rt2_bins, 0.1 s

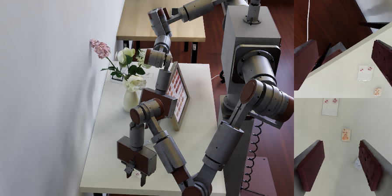R 388 159 145, 20 36 -91, 87 -50 0, 39. L 436 432 121, 3 4 -100, 82 -57 0, 61. Camera 339 1498 1289, 4 -80 -59, -100 -5 0

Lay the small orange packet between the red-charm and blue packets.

1 128 128 128 128 128 128 139 128 128 128 128 128 128 70
